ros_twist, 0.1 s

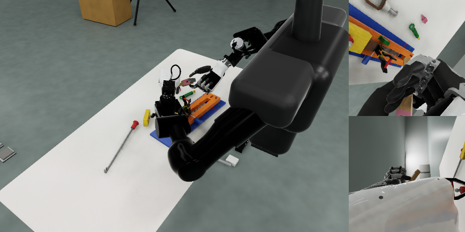R 386 -40 206, 65 74 15, 2 18 -98, 27, tips -36 122 221, -31 165 205, -40 120 158, -60 125 150, -80 130 142. L 405 16 204, 1 -71 -70, 53 -59 61, 9, tips 36 132 219, 33 158 206, 41 123 159, 61 128 151, 82 134 144. Camera -118 796 841, 43 -62 -65, -82 -57 0

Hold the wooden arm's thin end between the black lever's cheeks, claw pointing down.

right_twist: {linear: {x: -0.063, y: 0.039, z: 0.008}, angular: {x: 0.40, y: 0.72, z: 0.00}}
right_gripper: {position: 0.034}
right_thumb: {thumb_x: 0.000, thumb_y: 0.000, thumb_z: 0.000}
right_index: {index_x: 0.000, index_y: 0.000, index_z: 0.000}
right_middle: {middle_x: 0.000, middle_y: 0.000, middle_z: 0.000}
right_ring: {ring_x: 0.000, ring_y: 0.000, ring_z: 0.000}
right_little: {little_x: 0.000, little_y: 0.000, little_z: 0.000}
left_twist: {linear: {x: 0.000, y: 0.000, z: 0.000}, angular: {x: 0.00, y: 0.00, z: 0.00}}
left_gripper: {position: 0.000}
left_thumb: {thumb_x: 0.000, thumb_y: 0.000, thumb_z: 0.000}
left_index: {index_x: 0.000, index_y: 0.000, index_z: 0.000}
left_middle: {middle_x: 0.000, middle_y: 0.000, middle_z: 0.000}
left_ring: {ring_x: 0.000, ring_y: 0.000, ring_z: 0.000}
left_little: {little_x: 0.000, little_y: 0.000, little_z: 0.000}
